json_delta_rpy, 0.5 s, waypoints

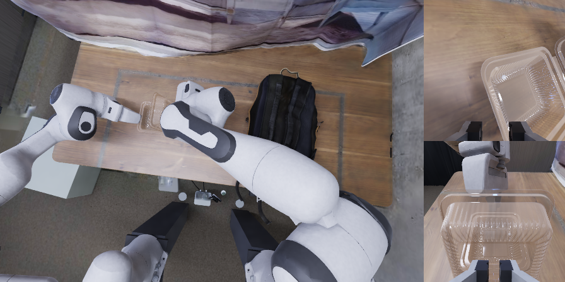R 553 191 152, 0 68 -73, 100 0 0, 10. L 556 370 60, 8 -52 -85, -35 -81 47, 24. Camera 356 18 883, 15 2 -99, 12 -99 0

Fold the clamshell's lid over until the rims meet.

{"right": {"position": {"x": -0.1, "y": 0.0, "z": 0.2}, "rotation": {"roll": -0.1, "pitch": 0.0, "yaw": 0.0}, "grip": 0.13}, "left": {"position": {"x": -0.8, "y": 15.6, "z": 1.4}, "rotation": {"roll": -3.4, "pitch": -13.4, "yaw": -15.4}, "grip": 0.31}}
